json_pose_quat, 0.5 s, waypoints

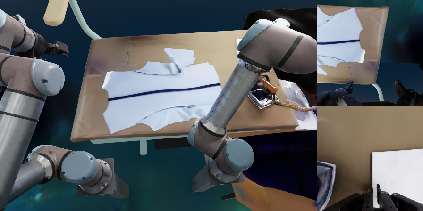R 588 -641 19, 0 1 -100, 97 -24 0, 9. L 370 370 432, 50 0 -87, -2 100 -1, 88. Camera -177 8 958, 49 -2 -87, -7 -100 -1
{"right": {"position": [0.588, -0.641, 0.019], "rotation": [0.004, -0.789, -0.614, -0.001], "gripper": 0.009}, "left": {"position": [0.370, 0.370, 0.432], "rotation": [0.257, -0.010, 0.966, -0.001], "gripper": 0.088}}

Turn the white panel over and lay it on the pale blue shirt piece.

{"right": {"position": [0.655, -0.658, 0.188], "gripper": 0.000}}
